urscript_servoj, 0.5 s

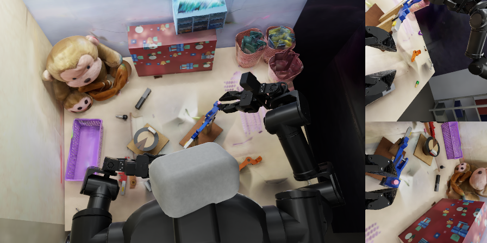R joints -14 -31 9 -114 10 48 74, 471 -162 196, 29 66 -69, 91 -41 -1, 23. L joints 8 21 -10 -88 -2 -34 -80, 257 32 111, -11 -95 -28, -93 20 -31, 38. Camera 6 15 1266, 35 -2 -93, -10 -99 -2
servoj([-0.2370, -0.5392, 0.1541, -1.9981, 0.1745, 0.8382, 1.2957]) # right
rq_move(193) # right
servoj([0.1427, 0.3674, -0.1693, -1.5331, -0.0424, -0.5997, -1.3981]) # left
rq_move(149) # left

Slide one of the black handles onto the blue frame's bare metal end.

rq_move(189) # right
servoj([0.3057, 0.4116, -0.1172, -1.6643, -0.1370, -0.4218, -1.3436]) # left
